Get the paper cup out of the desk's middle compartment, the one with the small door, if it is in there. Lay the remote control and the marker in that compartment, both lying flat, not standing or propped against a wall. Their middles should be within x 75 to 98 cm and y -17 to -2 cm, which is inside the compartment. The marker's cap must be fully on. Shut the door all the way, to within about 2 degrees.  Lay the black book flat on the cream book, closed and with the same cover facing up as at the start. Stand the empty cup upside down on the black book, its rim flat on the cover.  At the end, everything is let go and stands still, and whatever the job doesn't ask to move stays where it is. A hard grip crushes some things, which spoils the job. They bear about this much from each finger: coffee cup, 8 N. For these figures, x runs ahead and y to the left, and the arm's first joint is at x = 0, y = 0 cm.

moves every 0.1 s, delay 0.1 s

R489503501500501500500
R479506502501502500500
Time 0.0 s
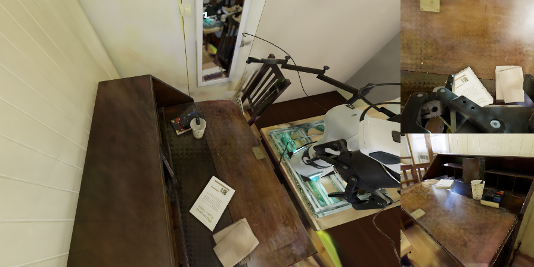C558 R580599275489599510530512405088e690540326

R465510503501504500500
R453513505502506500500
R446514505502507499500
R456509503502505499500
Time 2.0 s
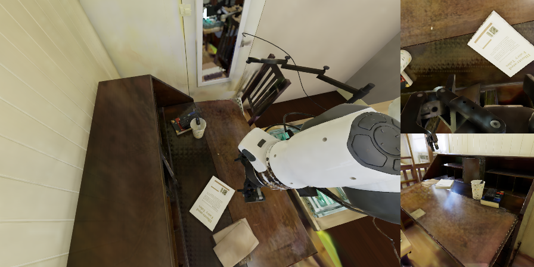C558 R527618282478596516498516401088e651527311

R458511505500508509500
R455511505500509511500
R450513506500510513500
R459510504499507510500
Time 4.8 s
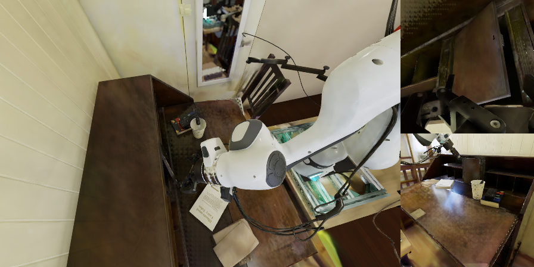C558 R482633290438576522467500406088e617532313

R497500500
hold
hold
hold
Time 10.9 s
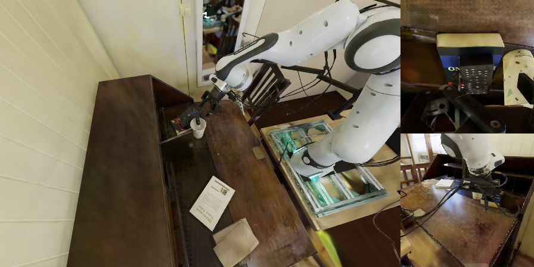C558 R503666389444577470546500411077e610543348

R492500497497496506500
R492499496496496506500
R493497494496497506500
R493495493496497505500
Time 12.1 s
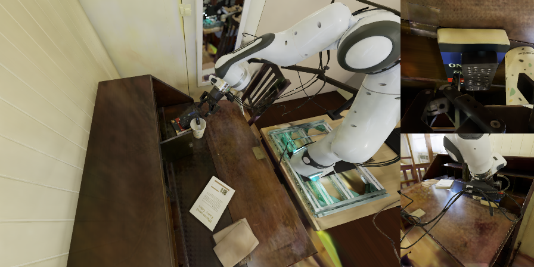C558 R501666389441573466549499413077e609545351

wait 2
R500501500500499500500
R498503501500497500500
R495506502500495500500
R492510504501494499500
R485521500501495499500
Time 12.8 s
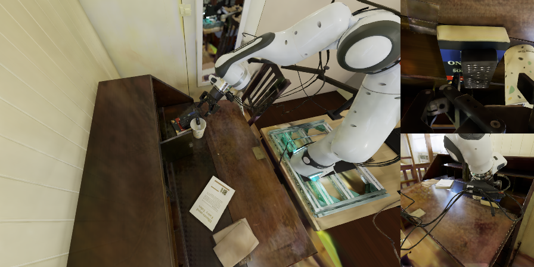C558 R500665388441572464552500414077e608546351

R480531495501496498500
R479534491501497498500
R479534491501498498500
R483527496502499498500
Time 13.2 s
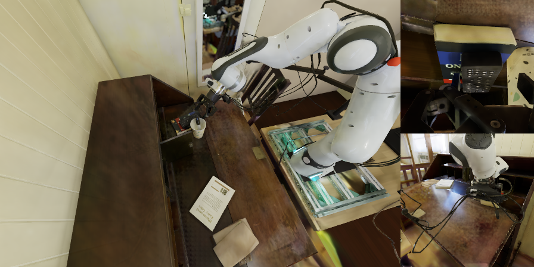C558 R496672385442572460555498416077e605549354

R487520501503500498500
R491514504504501499500
R494510505504501499500
R496508505504501499486
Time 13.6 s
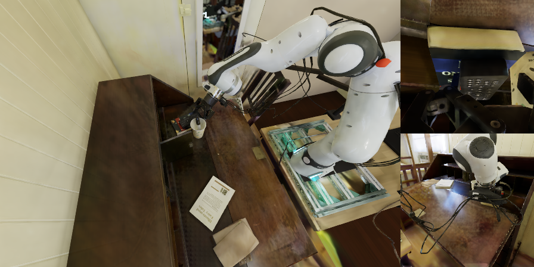C558 R493675384443571460555498417077e602552355

R496507505504501499486
R497507505503501498465
R497507504503501498475
R498507503503501498477
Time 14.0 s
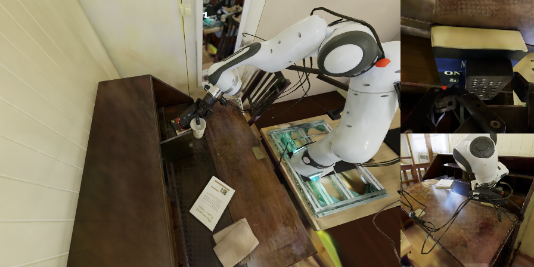C558 R493675385442572461555499417057e602552355

R499506502502501498482
R500503502502501498482
R501500502501500498482
R502484502
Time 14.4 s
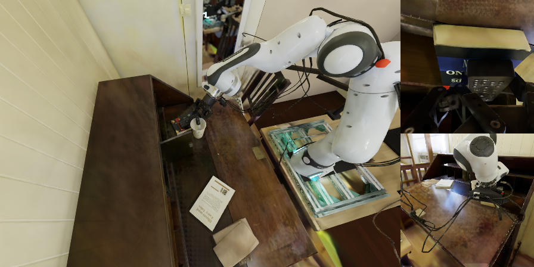C558 R492675385442573462555500416057e602552355

R503468502
R503468502
R504470500
R507477497
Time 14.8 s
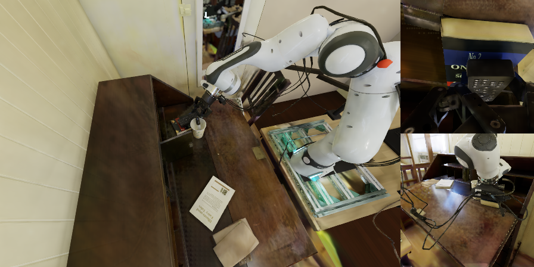C558 R491671387443574464555501416057e602551354

R508483496
R510487495
R510488495
R509488494
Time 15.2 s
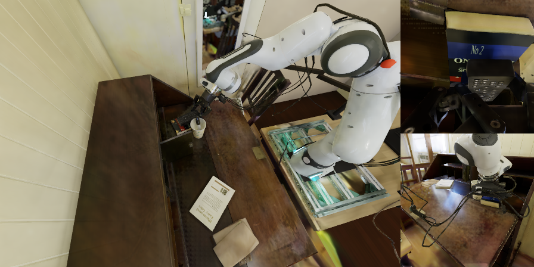C558 R491669387443574464554501416057e603550353

R508490494
R506493495
R504497496
R502501498
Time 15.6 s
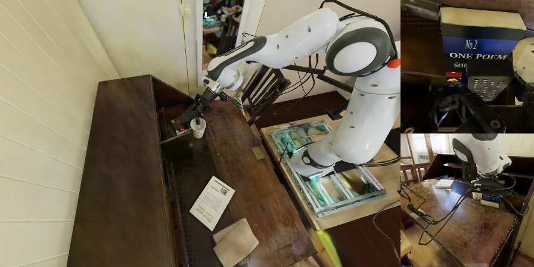C558 R493666386444574462555500416057e604548352

R500503500
R499503501
R498502502
R498501502
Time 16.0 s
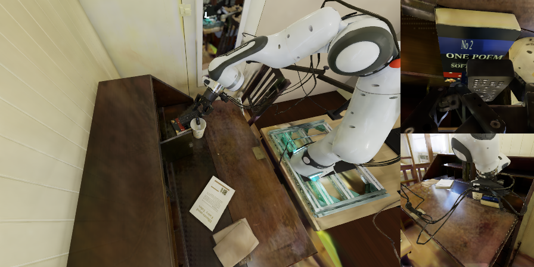C558 R493666385444574462555499416057e605547351

R498501502
R497501502
R497501502
R497501502
R497501502
R495490500500501501490
R493479497500502501490
R488457492500504500490
R486438486500506500490
R485423480500506499490
R487416476500506499490
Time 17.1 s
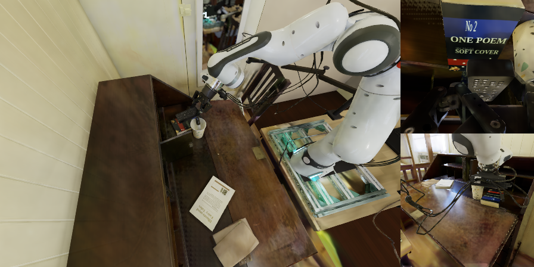C558 R488654384442573465551500414057e607544347

R492417472500506499490
R497421469499506498490
R503428463499505498490
R507433459499505497490
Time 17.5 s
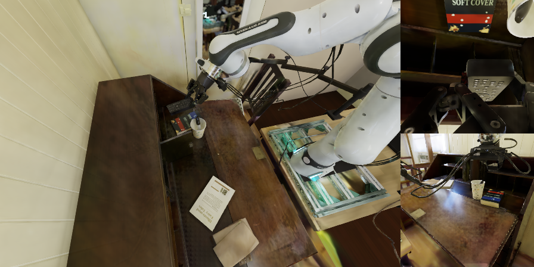C558 R483630376440573468547499412057e614537337

R512441450499504497490
R516447444499504496490
R520461443499503497490
R522473445500502497490
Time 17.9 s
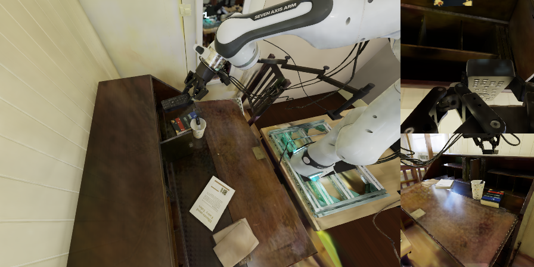C558 R483612362441574469545498410057e622532328

R523482448500502497490
R519491464501502497490
R518498465501502498490
R517502464501503499490
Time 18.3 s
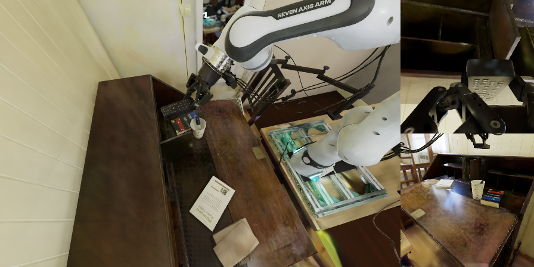C558 R487607348443575468545496411057e629529321

R517505458501503499490
R514503467501504500490
R513506465502504501490
R513510465502505501490
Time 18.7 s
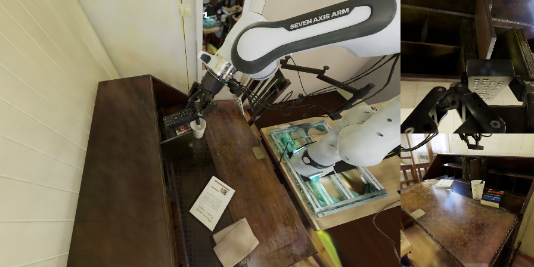C558 R490609337445577467545495411057e632528317

R514514460501506501490
R512512468501506502490
R510515469501506502490
R509518470501507502490
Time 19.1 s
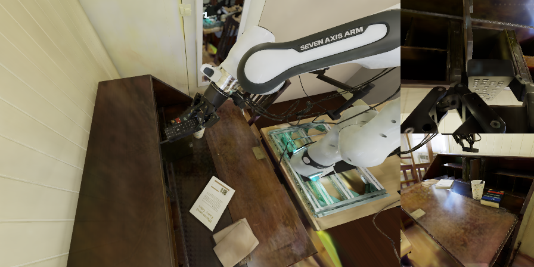C558 R492613326445577469543495410057e635528314

R508523466501508502490
R507518473501507502490
R505521473501508502490
R502524475501510503490
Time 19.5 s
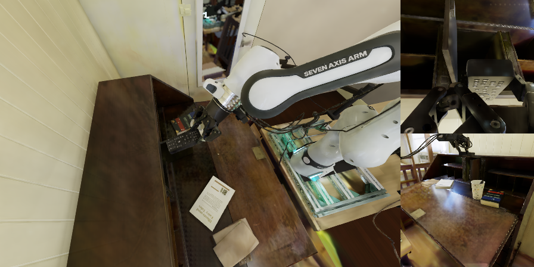C558 R494620316444577472539495408057e635528312

R500530472501512503490
R500526478501510502490
R496530479501511502490
R491533482501512502490
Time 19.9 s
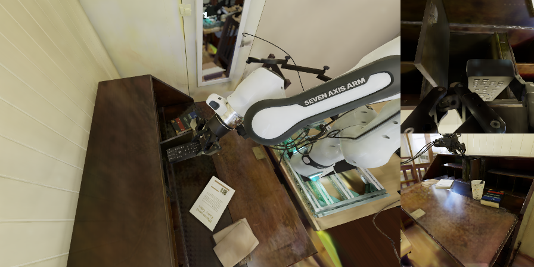C558 R494627308440577477532496405057e633528311

R487537480501514503490
R489532485501511502490
R485534486501513502490
R479533488501516503490
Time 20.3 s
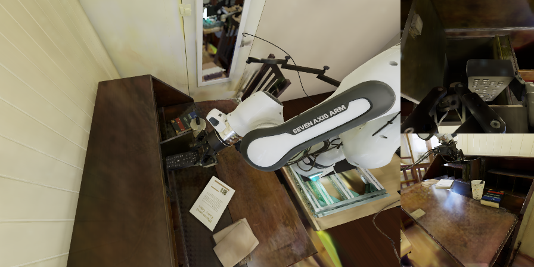C558 R492636302438576483523498403057e624530312

R475533488501517504490
R470537486501517504490
R465540489501518504490
R465537494501518504490
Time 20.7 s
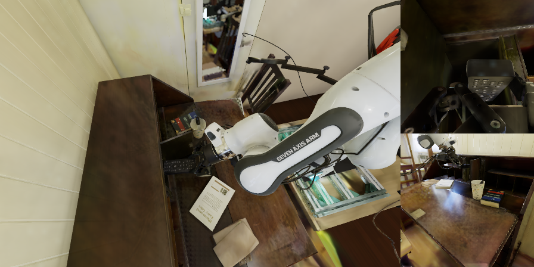C558 R487645297434575493508498400057e612535312

R462537499502516503490
R460537502502513503490
R460534505502511503490
R459533508502508502490
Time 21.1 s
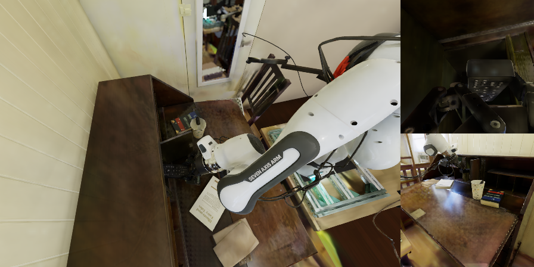C558 R477656295432574500497498400057e597544309

R458533509502506502490
R461529509502505502490
R460530508503504502490e468538485
R461530507503502502490e470538482
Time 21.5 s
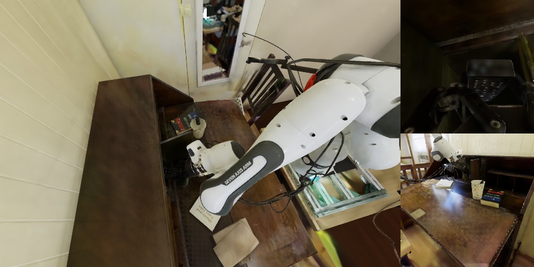C558 R467665297432574502493497400057e587553307

R467526504503501502490
R470525502
R474522502
R476519502
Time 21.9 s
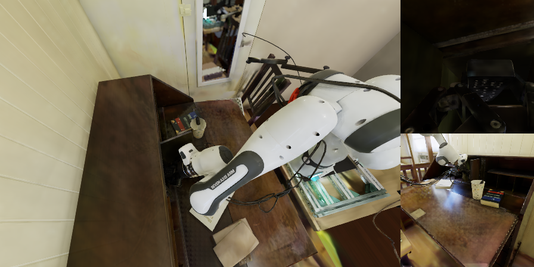C558 R459672298432573504493499400057e581561304

R479515502e488522486
R482513501e491519486
R485511500
R488510499
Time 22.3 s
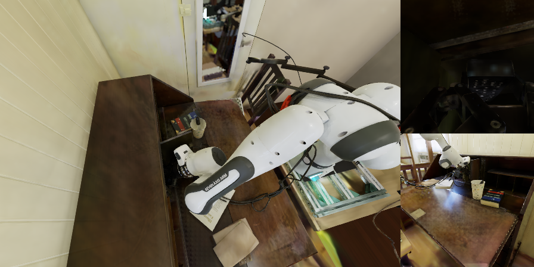C558 R455676299432573504493499400057e578566302

R489509499
R489509501
R489509501
R490509502
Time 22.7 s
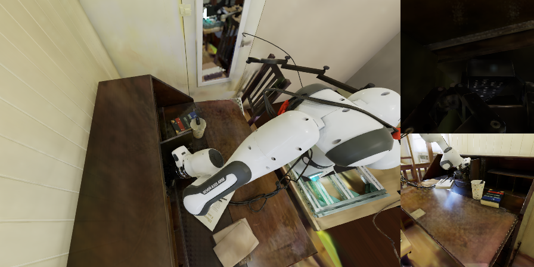C558 R452678298431573504493499400057e577568300

R492507501
R495505500
R496504500
R497503500
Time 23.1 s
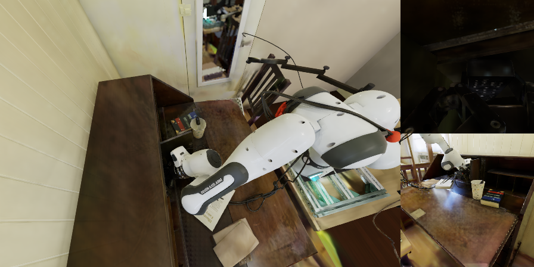C558 R451679299431573504493499400057e576570300

R498502500
R498502500
R499502500
hold
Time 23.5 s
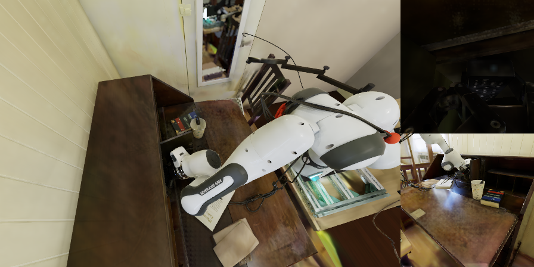C558 R450679298431572505492499400057e576571299

hold
hold
hold
hold
R501499501500501500514e502499495
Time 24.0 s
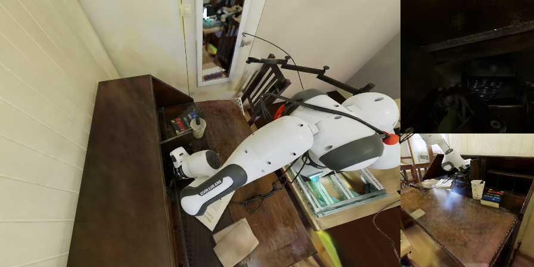C558 R450680298431572505492499400057e576571299

R501499501500501500513e502499495
R501500500500500499513
R503502499500499499505
R504503499
